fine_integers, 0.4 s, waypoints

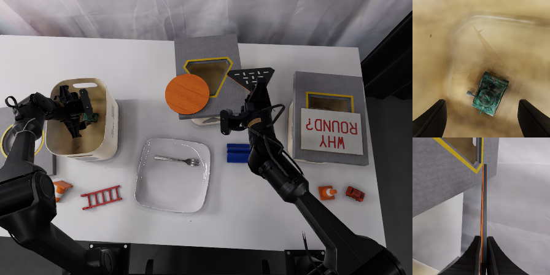R 460 -109 249, 89 -1 -46, 46 5 89, 5. L 454 431 67, 33 -7 -94, -92 -27 -30, 67. Camera 148 3 859, 29 2 -96, 4 -100 -1
46039,-10944,24898,15073,15756,9050,486,45375,43088,6676,-23510,17982,-4576,6710

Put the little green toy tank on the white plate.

46033,-10922,24870,15078,15762,9069,0,44945,42962,5874,-23873,18029,-4310,6707
